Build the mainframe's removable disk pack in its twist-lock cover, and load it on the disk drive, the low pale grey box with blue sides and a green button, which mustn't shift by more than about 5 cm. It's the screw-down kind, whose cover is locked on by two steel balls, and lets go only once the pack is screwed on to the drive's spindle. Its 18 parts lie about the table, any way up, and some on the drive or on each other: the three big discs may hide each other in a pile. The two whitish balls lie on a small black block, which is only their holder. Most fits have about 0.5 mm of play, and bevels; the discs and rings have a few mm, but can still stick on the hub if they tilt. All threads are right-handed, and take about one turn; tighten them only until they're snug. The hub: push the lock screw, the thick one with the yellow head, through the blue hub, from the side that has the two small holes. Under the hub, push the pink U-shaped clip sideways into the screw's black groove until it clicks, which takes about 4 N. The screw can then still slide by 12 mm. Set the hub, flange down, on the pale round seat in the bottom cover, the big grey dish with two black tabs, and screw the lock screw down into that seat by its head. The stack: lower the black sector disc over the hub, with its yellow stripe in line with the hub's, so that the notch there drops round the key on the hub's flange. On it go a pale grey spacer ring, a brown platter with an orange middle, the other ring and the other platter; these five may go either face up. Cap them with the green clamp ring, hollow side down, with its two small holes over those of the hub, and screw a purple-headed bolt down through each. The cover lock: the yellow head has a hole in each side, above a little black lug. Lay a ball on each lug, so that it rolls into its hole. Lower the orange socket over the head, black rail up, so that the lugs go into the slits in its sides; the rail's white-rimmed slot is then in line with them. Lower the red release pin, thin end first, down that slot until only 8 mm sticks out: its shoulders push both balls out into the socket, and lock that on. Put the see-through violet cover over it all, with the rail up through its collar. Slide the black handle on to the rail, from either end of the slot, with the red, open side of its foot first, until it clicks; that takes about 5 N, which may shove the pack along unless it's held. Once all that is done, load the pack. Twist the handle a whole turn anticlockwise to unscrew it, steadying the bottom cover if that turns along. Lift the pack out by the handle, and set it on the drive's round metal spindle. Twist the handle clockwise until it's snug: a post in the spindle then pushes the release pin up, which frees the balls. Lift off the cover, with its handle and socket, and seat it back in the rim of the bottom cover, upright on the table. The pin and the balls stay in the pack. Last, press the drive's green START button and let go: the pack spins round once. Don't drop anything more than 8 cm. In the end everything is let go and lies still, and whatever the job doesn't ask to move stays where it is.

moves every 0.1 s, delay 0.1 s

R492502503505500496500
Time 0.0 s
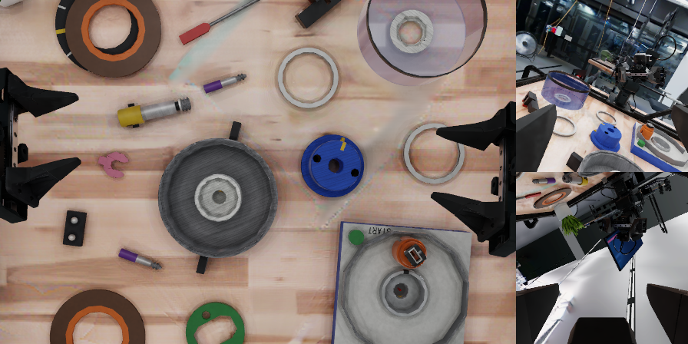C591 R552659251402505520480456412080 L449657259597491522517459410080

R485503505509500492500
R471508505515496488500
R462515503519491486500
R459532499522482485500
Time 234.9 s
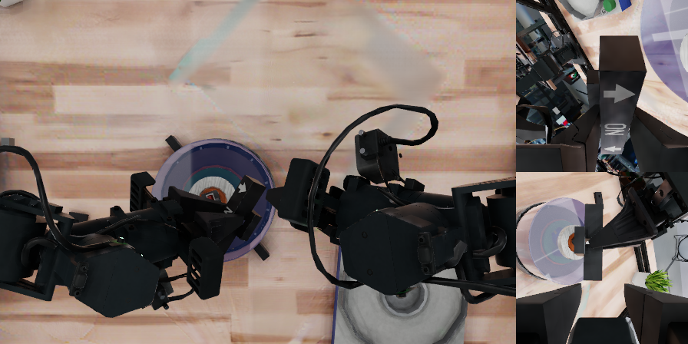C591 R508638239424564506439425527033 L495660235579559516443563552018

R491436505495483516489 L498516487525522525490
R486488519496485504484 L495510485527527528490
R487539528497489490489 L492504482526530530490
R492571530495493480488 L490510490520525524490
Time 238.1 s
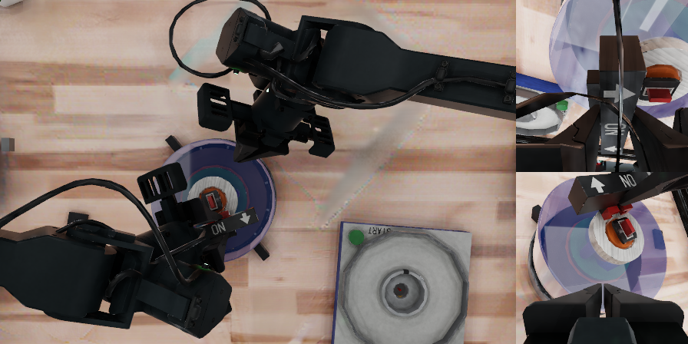C591 R494680251452570448413454518000 L490673230547587516466501594018

R500502500
R501503499
R500502499
R501503499
R500503499
R500502499 L500501502501501501490
R500502500 L500503502
R501503500 L500502501
R501503499
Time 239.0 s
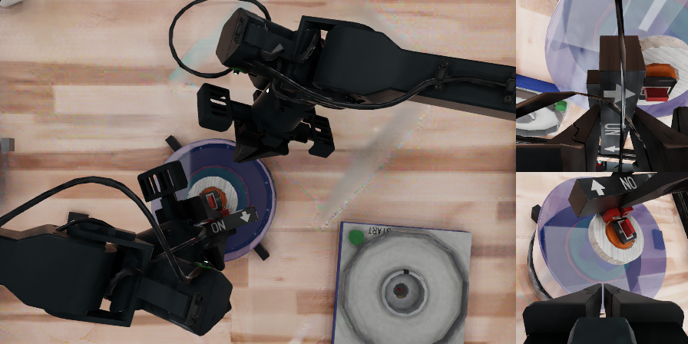C591 R494680251452570448413454518000 L490673231547587517467500594018

R501503500 L499501501
R501503499 L499501503
R500502499 L499501504
R501502500 L499500503
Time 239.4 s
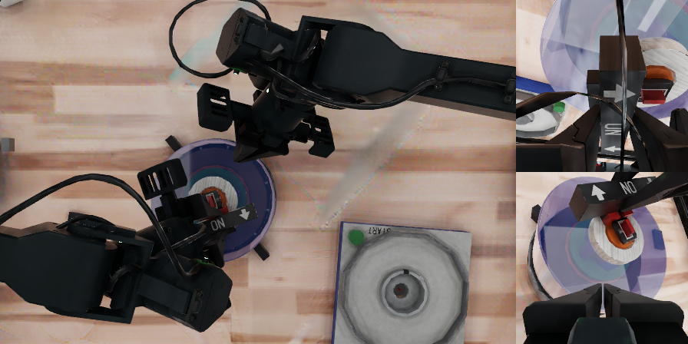C591 R494680251452570448413454518000 L490674232546587517467500594018

R501502499 L499500503
R500502500 L498501503
R501502500 L498500504
R501503500 L499500505
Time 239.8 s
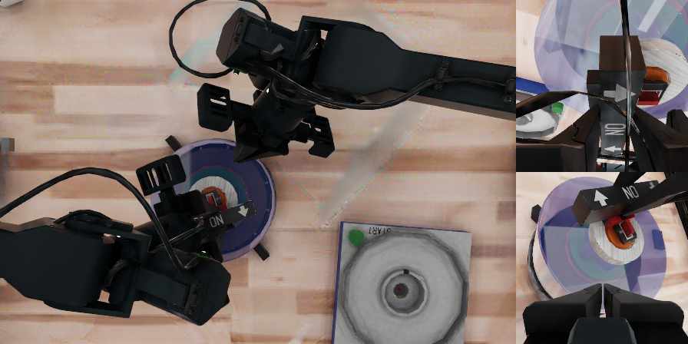C591 R494680251452570448413454518000 L489674233546587516467500594018

R500503499 L498500505
R500503500 L498499505
R500502500 L499500504
R501503500 L499500505
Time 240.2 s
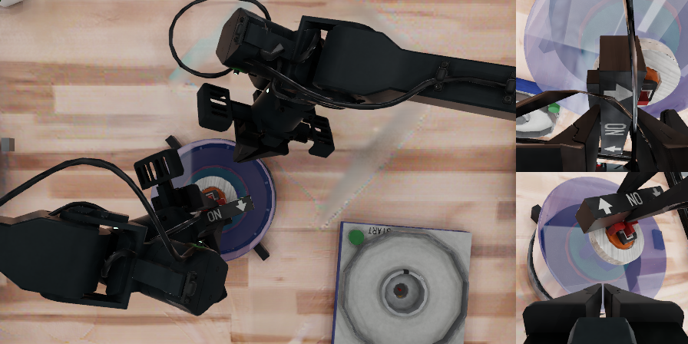C591 R494680251452570448413454518000 L489674234547587515467501595018

R501502499 L498500506
R501503499 L498500507
R500503499 L499500504
R501503500 L499500503
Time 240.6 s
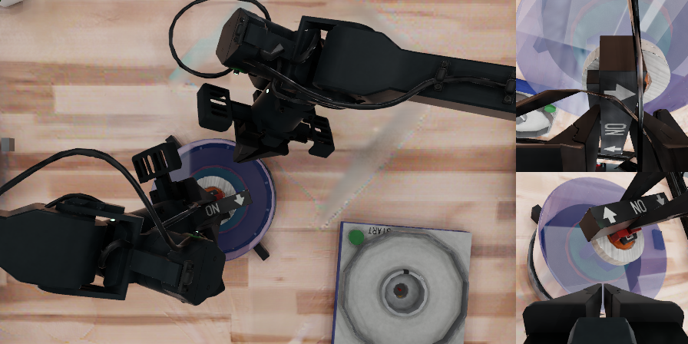C591 R494680251452570448413454518000 L488674236547587516467500594018

R501502500 L498500504
R500503500 L498500505
R500503499 L498500505
R500502500 L498501504
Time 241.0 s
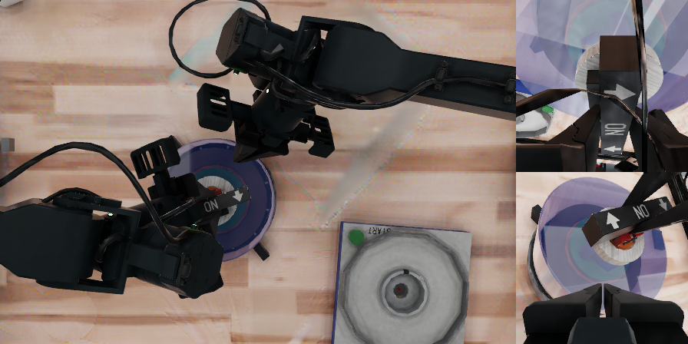C591 R494680251452570447413454518000 L488674238547587516467501594018

R501503500 L499500505
R501503500 L499500505
R500502500 L498500504
R501503500 L498500504
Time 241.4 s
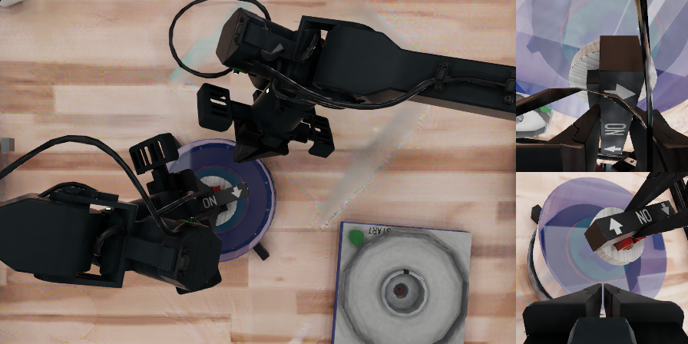C591 R493680251452570447413454518000 L487674239547587515468501595018

R500502500 L499500504
R501503500 L500500503
R501503500 L500500503
R501503500 L500500503
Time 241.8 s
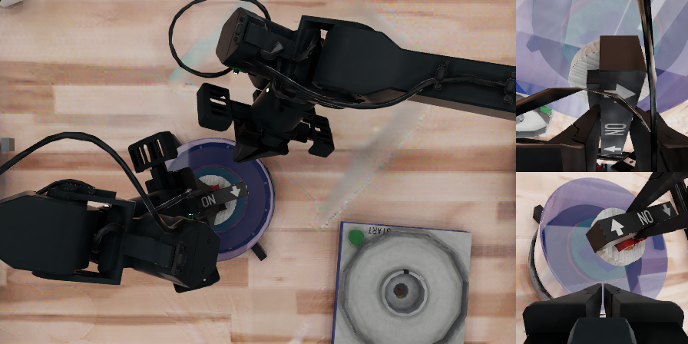C591 R493680251452570448413454518000 L487674239547587515468501595018

R501503499 L500500503
R501503500
R501504499 L500500503
R501502500
R501502500 L500500503
R501503499 L500500502
R500503500 L500500503
R501494499 L500500503
R502485499 L500500503
R506472501502501499500 L499500502
R511464502505502499500
R531468510514506495500
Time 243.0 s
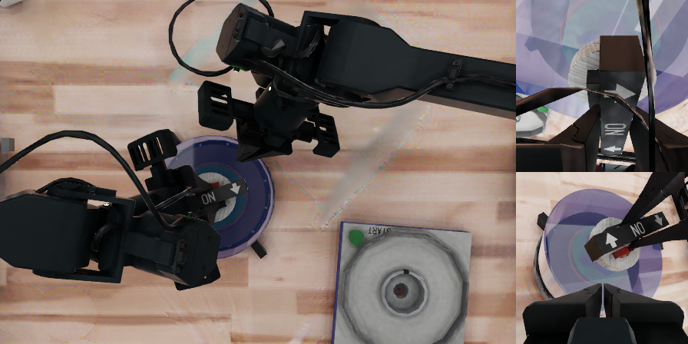C591 R496672251453573451412456518000 L487674240547587516467501594018

R549478517523509491500
R558479520526510491500
R559478519524509491500
R557476518521508492500
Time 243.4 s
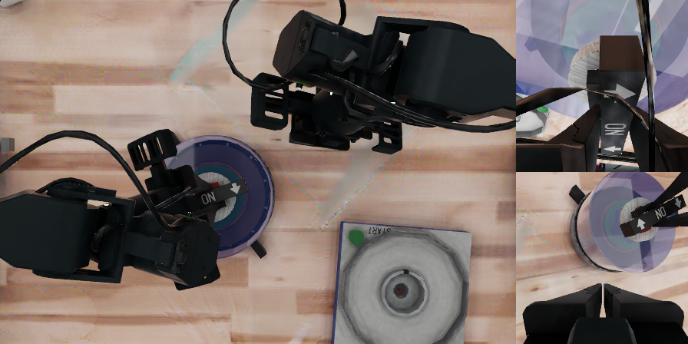C591 R517663258459590482409461514000 L487674240547587516467500594018

R556476517520508493500
R547481514516506495500
R537485511512504496500
R519492505506502498500
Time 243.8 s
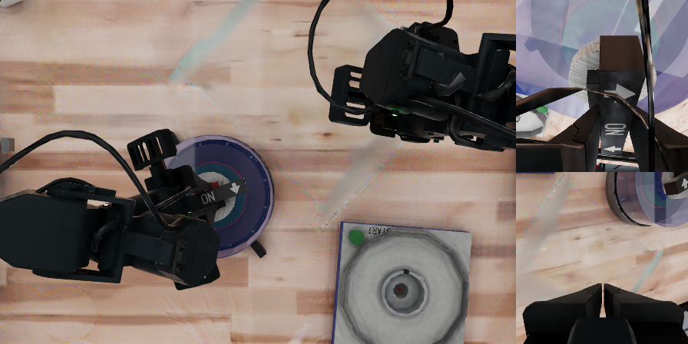C591 R536655264467594506407466512000 L487674240547587516467500594018

R506497501
hold
hold
hold
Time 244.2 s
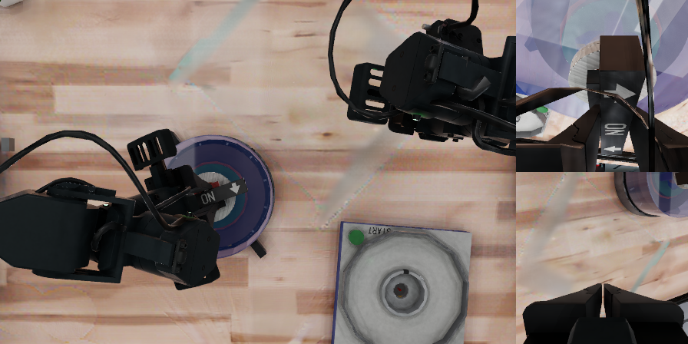C591 R537654265468594508406467512000 L487674240547587516467500594018

L500500500500500500523
L501500500501500500523
L501500500501500500519
L500502498
L499502499
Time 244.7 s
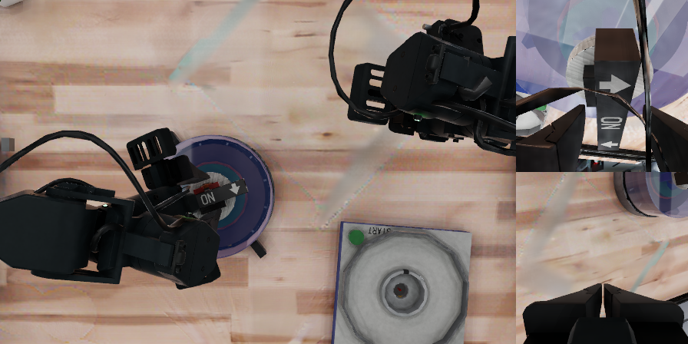C591 R537654265467594509407466512000 L487673240547587517467499594039

hold
hold
L499500498495501514500
L497500496490502528500
L495499495488502535500
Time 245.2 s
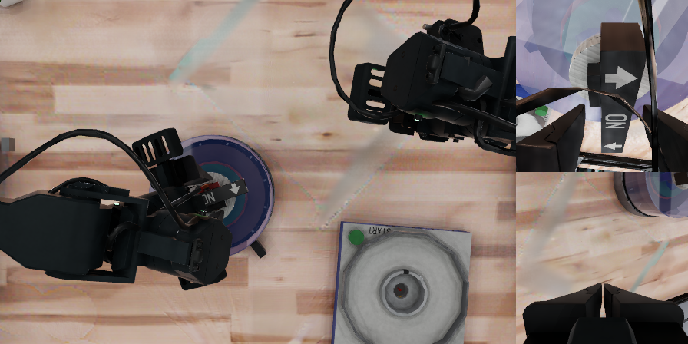C591 R537654265467594509407466512000 L486673240530595510468500595039

L496500495489502535500
L497499497493501521500
L498500499497500507500
L501500500500500499460
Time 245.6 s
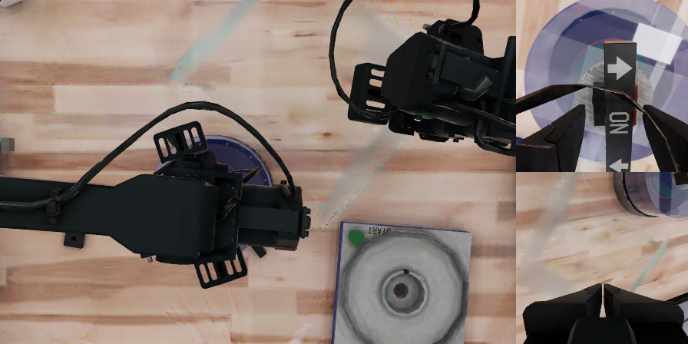C591 R537654265467594509407466512000 L485673238500600500469500595039

L500500500501500500460
L499500499500500500474
L500499499500500500483
L500500500500500500483
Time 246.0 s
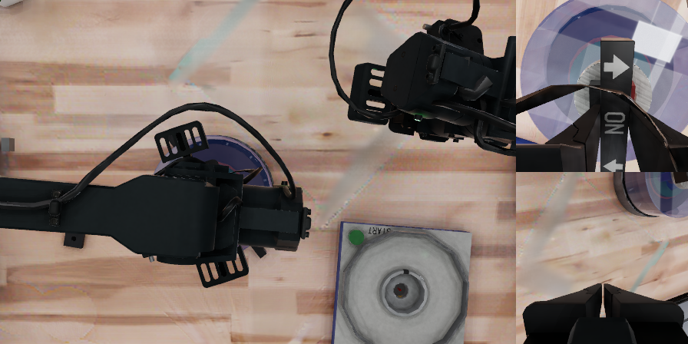C591 R537654265467594509407466512000 L485674239500600501469499595018

L500500499500500500483
hold
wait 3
L500500500499477500490
L500499500499453500490
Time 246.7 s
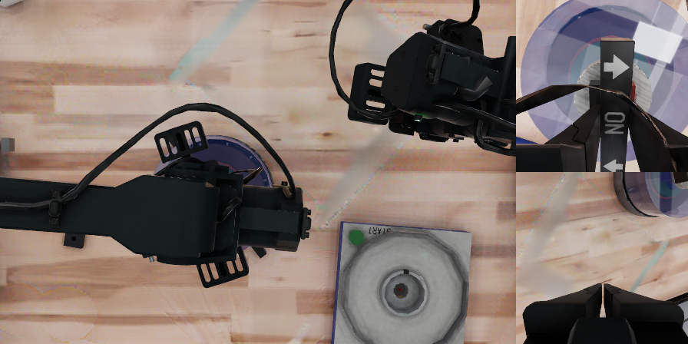C591 R537654265467594509407466512000 L485673238500600501461499592018

L500501500498441500490
L501503501499440500490
L500504501499440500490
L500503501499440500490
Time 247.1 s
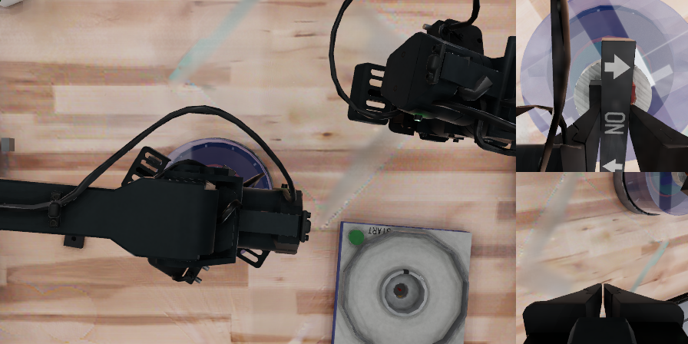C591 R537654265467594509407466512000 L485674238501600500405501532018

L500501501499441501490
L500501501498441501490
L500501501499441501490
L500500501499441501490
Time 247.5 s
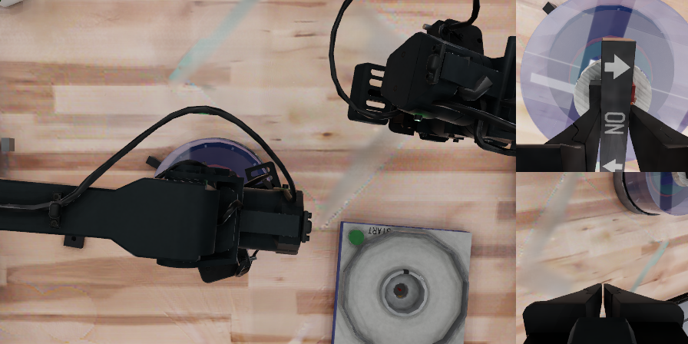C591 R537654265467594509407466512000 L485673238500600500412501452018

L501500501499441500490
L500501501499440500490
L500501501498441500490
L500500501498441500490
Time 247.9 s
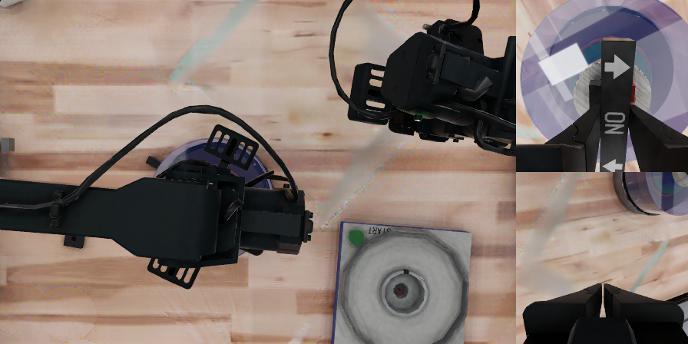C591 R537654265467594509407466512000 L485673238500600501476501403018

L500500501498441501490
L501500501499440501490
L501499501499441500490
L501500501499440500490
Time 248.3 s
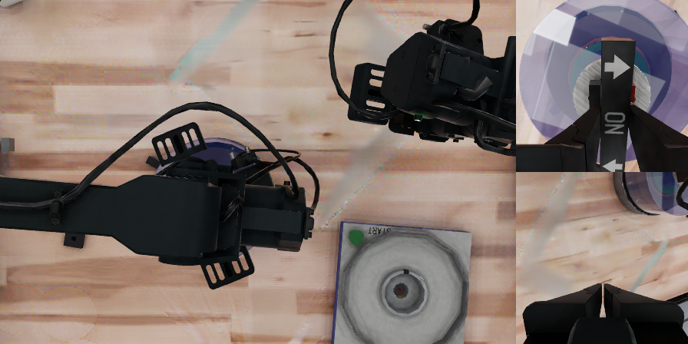C591 R537654265467594509407466512000 L485673237500600500555500417018

L500501501499440500490
L501501501499441500490
L501500502499441500490
L500500501499441500490
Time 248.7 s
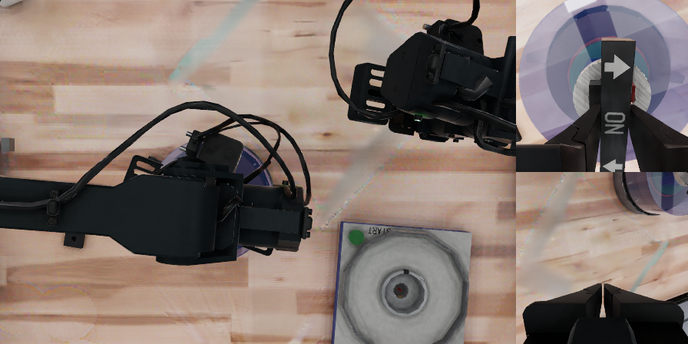C591 R537654265467594509407466512000 L485672237500600500599500484018

L500500501498441500490
L500500501498440500490
L501501501499441501490
L501501501499441501490
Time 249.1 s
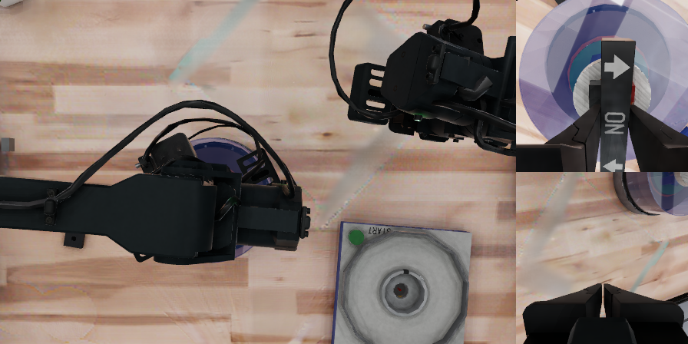C591 R537654265467594509407466512000 L485672237501600500578500562018

L500500501499440500490
L500500501499441500490
L500501501499465501490
L501500501500488500490
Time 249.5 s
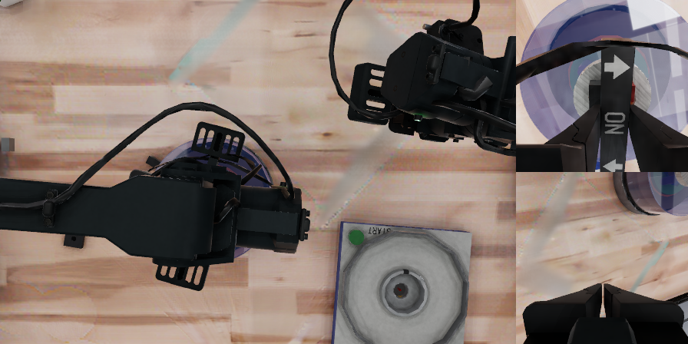C591 R537654265467594509407466512000 L485672238501600500515500599018

hold
hold
L500500500
hold
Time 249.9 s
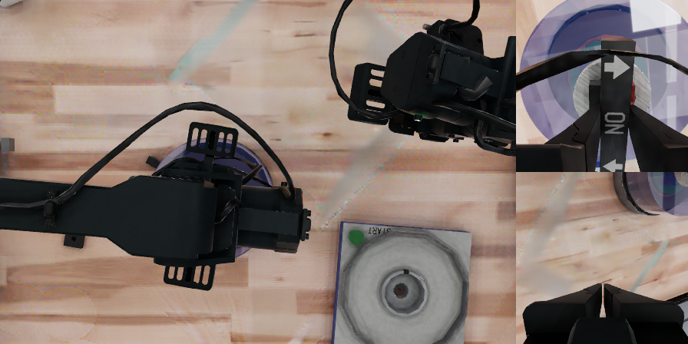C591 R537654265467594509407466512000 L485672238501600500517500599018

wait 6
L500500500500500500523
L500500500500500500523
L500500500500500500519
hold
hold
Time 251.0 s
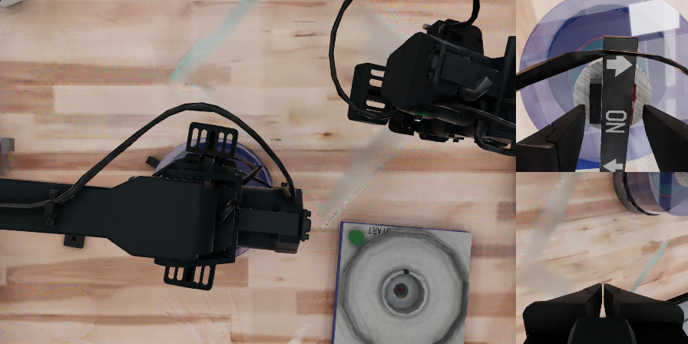C591 R537654265467594509407466512000 L485672238500600500517500599039

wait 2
L500494500499500498500
L500488500499500496500
L500485500499500495500
L500485500500500495500
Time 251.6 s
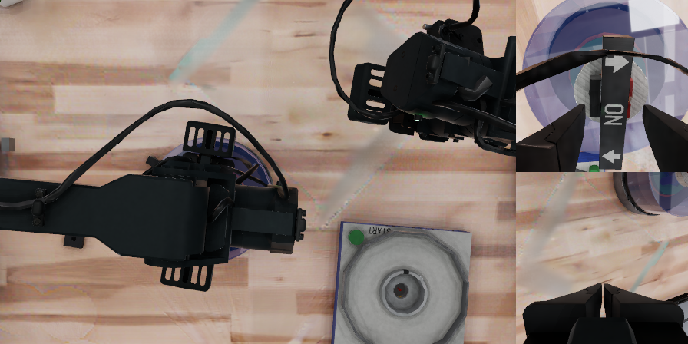C591 R537654265467594509407466512000 L485668238505600500517499599039

L500490500500500497500
L501496500
L500500500504545500500
L500501500509590499500
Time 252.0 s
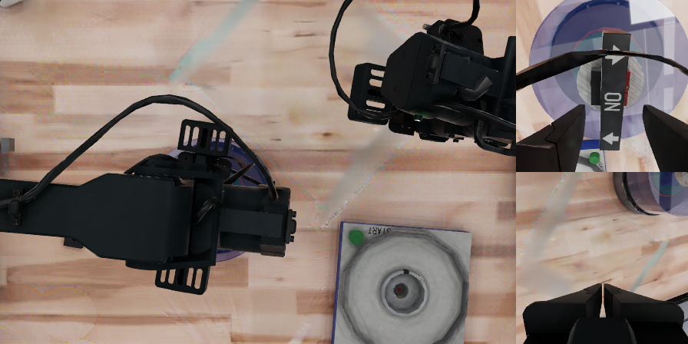C591 R537654265467594509407466512000 L486666238507600499532498595039

L500500500511613499500
L500500500511611499500
L500500500511611499500
L500501499511612499500
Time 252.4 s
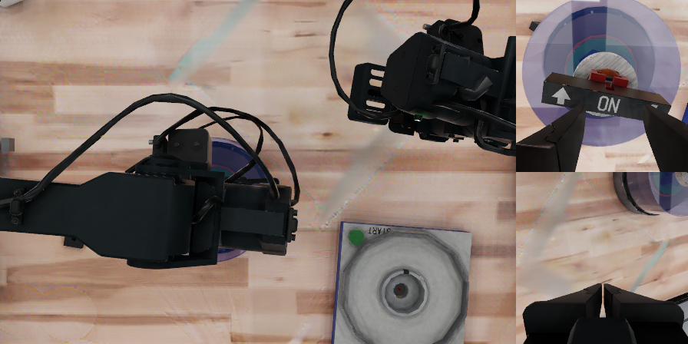C591 R537654265467594509407466512000 L485666238507600499593493465039

L501500500511612499500
L500500500511611500500
L500500500506567500500
L500500500502523500500
